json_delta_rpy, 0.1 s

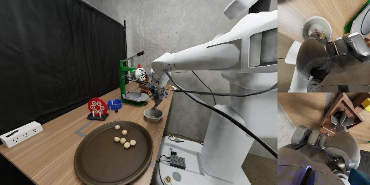R 589 -508 104, 23 27 -94, -88 47 -8, 37, tips -22 -133 245, -20 -182 246, -3 -140 142, 17 -141 135, 35 -148 125. L 392 192 77, 49 18 -85, 11 -98 -15, 16, tips -56 152 220, -57 180 223, -30 149 127, -9 151 124, 10 157 116. Camera 279 780 407, 33 -88 -34, -94 -35 -1

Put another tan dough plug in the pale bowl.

{"right": {"grip": 0.38}, "left": {"position": {"x": 0.0, "y": 0.1, "z": -2.7}, "grip": 0.00}}
